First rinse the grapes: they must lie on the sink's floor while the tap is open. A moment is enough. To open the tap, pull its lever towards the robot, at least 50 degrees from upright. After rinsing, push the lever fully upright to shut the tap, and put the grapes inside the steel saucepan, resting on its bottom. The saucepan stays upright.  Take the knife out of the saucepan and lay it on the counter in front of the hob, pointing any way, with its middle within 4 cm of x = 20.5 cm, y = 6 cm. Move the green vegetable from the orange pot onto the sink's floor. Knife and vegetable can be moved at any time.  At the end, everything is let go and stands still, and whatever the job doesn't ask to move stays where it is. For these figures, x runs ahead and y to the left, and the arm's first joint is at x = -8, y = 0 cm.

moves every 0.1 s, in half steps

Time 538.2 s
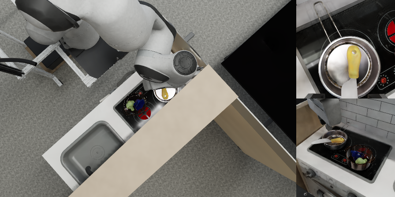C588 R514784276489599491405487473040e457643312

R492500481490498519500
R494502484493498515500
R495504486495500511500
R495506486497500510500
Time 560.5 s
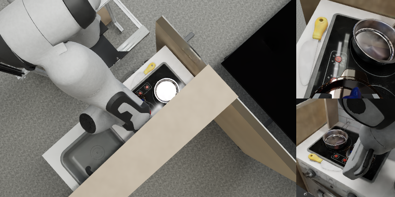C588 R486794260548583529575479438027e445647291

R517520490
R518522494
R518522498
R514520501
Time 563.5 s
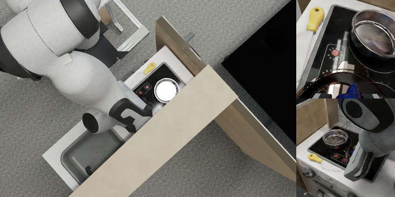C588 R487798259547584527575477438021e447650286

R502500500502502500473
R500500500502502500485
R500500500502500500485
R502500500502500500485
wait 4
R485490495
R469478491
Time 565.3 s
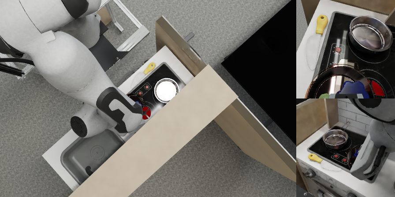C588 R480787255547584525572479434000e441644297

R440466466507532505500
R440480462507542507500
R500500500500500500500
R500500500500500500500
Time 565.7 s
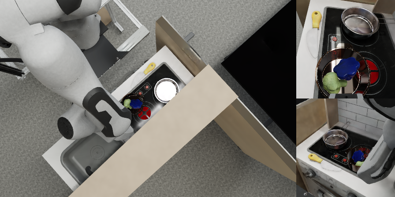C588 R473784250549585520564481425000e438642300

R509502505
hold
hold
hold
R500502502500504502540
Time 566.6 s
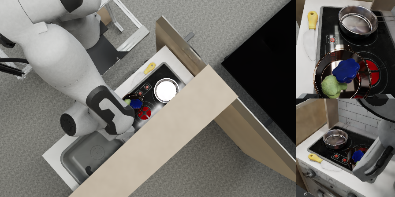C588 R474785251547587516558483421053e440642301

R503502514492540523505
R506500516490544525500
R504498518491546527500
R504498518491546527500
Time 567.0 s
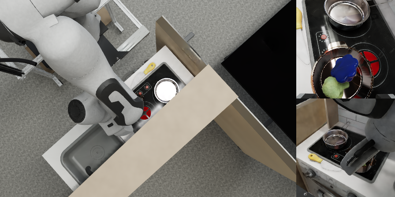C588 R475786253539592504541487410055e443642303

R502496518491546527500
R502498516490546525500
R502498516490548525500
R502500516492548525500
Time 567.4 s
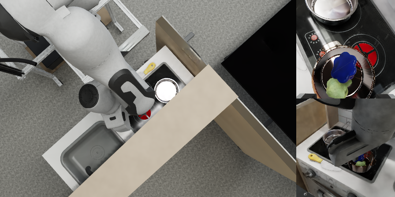C588 R476786255527596493521487403055e446642305

R502506516493548527500
R502510518495546527500
R502512518495546527500
R502514516496538522500
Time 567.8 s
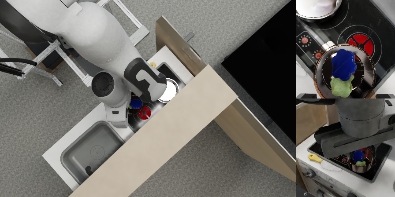C588 R476786257514598485499485401055e450643305

R501512512496530520500
R499510508498522516500e541506528
R494508503499516514500e540502542
R492506499499510512500e530500541
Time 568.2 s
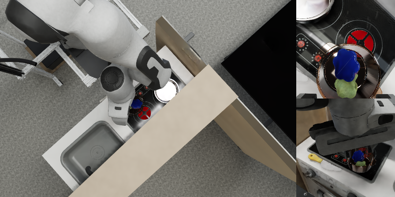C588 R477787258507598482488483402055e454643306

R494504499501506510500e524500536
R500504502503502508500e515498527
R500504504503500506500
R497504508505500506500
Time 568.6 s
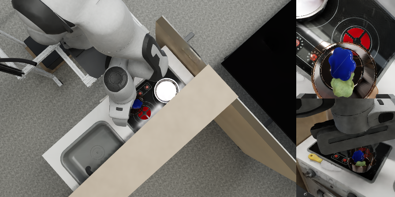C588 R477787257504598481488481403055e457643310

R495504509
R497502506e498500496
R499502506e495500490
R498502504e495500488
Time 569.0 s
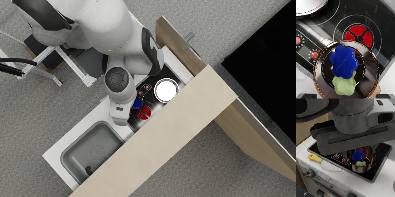C588 R476787258502598482488482402055e457643312

R498500504e497500488
Re497502490
R502496500e497502490
R502496500e499502490
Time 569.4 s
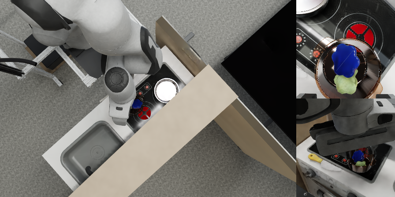C588 R476787258502598483487483402055e456643312

Re501502490
Re503504490
Re505504487
Re507504487
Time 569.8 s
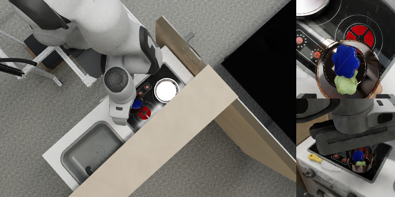C588 R476787258503598483488483402055e456643312

Re507504487
Re507504487
Re507504487
R506504483498506500485
R513508467496512500485
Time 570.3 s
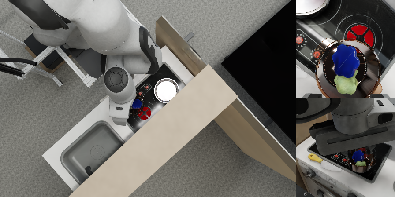C588 R476787258503598483487483402038e456643312

R519512450494518501500
R522516442492518503508
R521522444494518505500
R516524458496514504500
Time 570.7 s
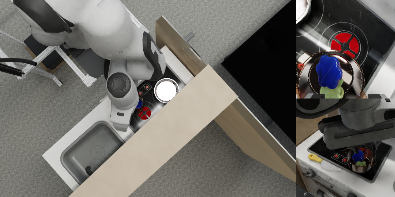C588 R479786251503598480479481404040e459644310

R511528465497512506500
R509528469496512504500
R509526471496512504500
R507524473496510504500
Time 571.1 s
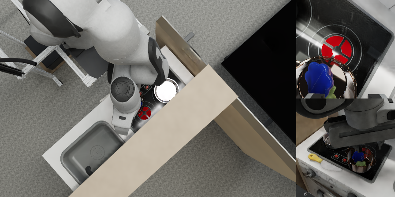C588 R480788249502598479476480405040e462646308

R506526475498508504500
R506530479498506504500
R506532481498506504500
R504530483
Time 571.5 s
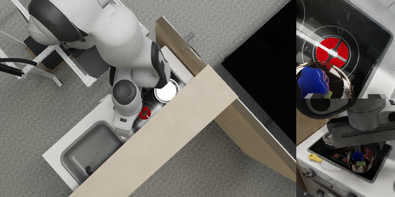C588 R481790247501598479474480405040e464647307

R503524486
R501520488
R501516490
R501514490
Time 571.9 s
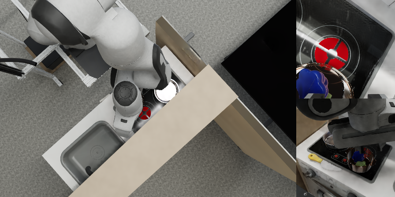C588 R481791247501598480474481405040e465648305

R501512490
R499512488
R499510490
R497506494
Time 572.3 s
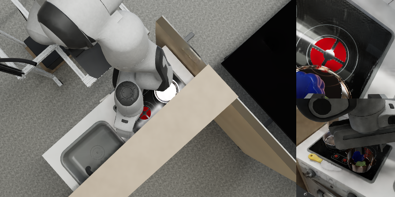C588 R481792246499598478473479406040e467650304

R500502496
hold
R500496500
R500494502
R500496502
R500496502
R500496502
R500496502
R500496502
R500496502
R500496502
R500496502
R500496502
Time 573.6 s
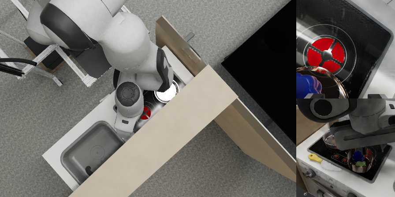C588 R481793245499597478474478406040e468650304

R498498504
R498498504
R496500504
R498500502
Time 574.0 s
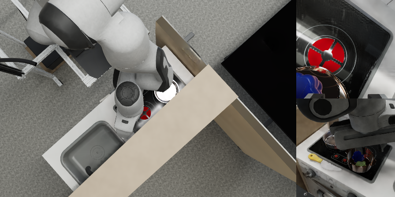C588 R481792245499598478473478406040e467650304

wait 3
R498506496
R495514492
R499514490
R500514484
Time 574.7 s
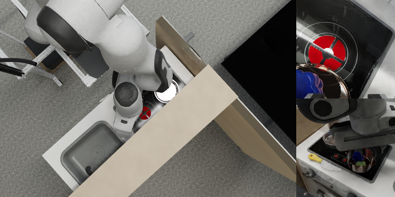C588 R480793245500598479474479406040e467650302

R502512480
R504512478
R506514479
R508516483
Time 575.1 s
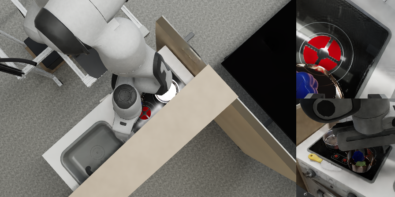C588 R480793244500598479473480406040e466650301

R504518483
R500520484
R496522482
R494524480
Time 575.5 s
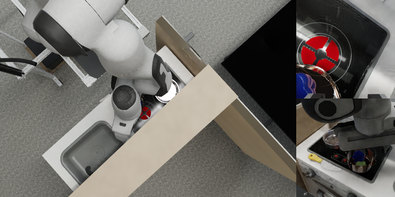C588 R480793243501598479473480406040e465650300

R494526482
R494528482
R497526488
R501522492
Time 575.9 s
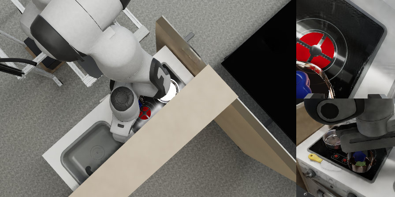C588 R478794242501598479473480406040e464651297

R504520496
R506516497
R506514497
R506514497
R506514497
R506514497
R506514495
R504514496
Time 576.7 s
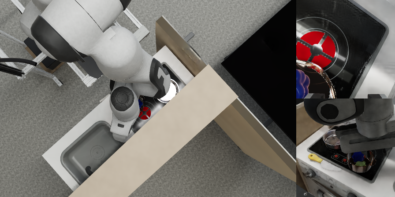C588 R478794242500598479473480406040e464651297

R504514496
R504512496
R504510496
R504506496
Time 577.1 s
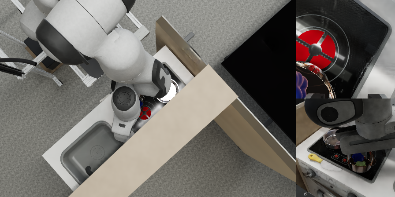C588 R479796242499598478474479406040e466652296

R504502498
hold
hold
hold
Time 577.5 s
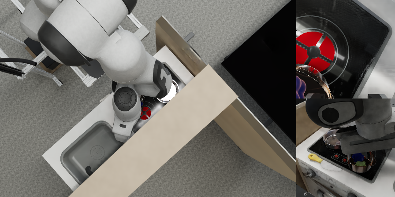C588 R479796242499598478474478406040e467653296

R498496500
R498496500
R498496500
R498496500
R498496500
R498496500
R498496500
R498496500
R498496500
R498496500
R498496500
hold
R496498502
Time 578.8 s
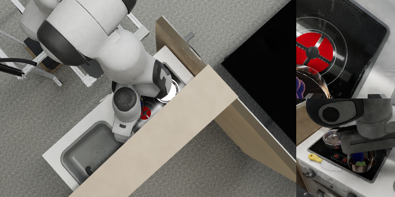C588 R479796241499597478473478406040e466653296

R498500504
R498500504
hold
hold
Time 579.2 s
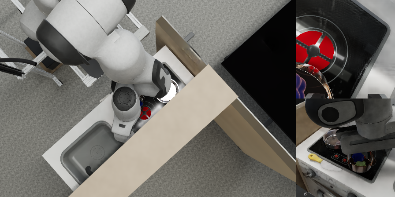C588 R479796242499597478473478406040e466652296

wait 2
R502490502
R504478502
R507468507
R512462515
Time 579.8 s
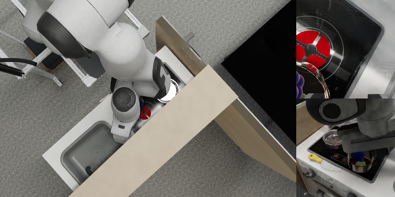C588 R478792241498597477474477406040e467651301

R515474527
R515486533
R511496531
R506506521
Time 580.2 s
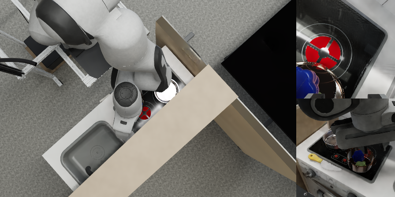C588 R480791245499597477474478406040e467649306

R503512512
R503512506
R502516502
R502518498
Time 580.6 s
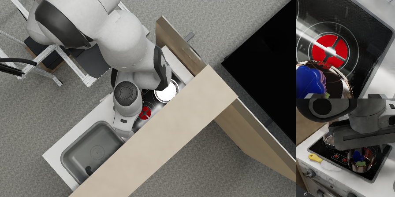C588 R480792247500598480474480406040e466649304

R502514496
R501512494
R499510492
R501508492
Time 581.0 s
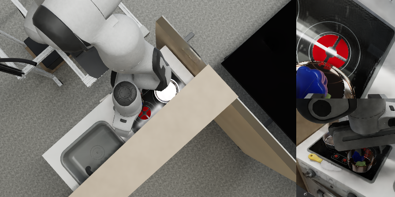C588 R480793247500598480473481406040e465649302

R501508492
R501508492
R501510494
R501510494
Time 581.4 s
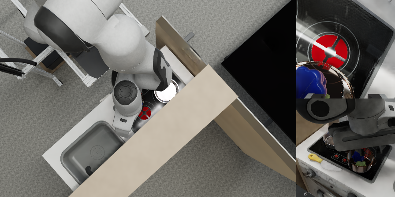C588 R480793247500598478473479406040e466650302

R501508494
R501506494
hold
hold
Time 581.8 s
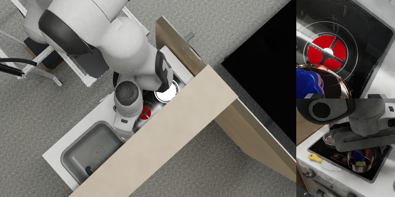C588 R481794246499597478474478406040e467651301

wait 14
R498502502
R498504500
R498506496
R497508494
R499508490
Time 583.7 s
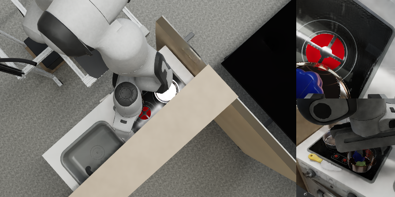C588 R480794245499598478473479406040e467651300

R501508488
R503508490
R505508491
R505506493
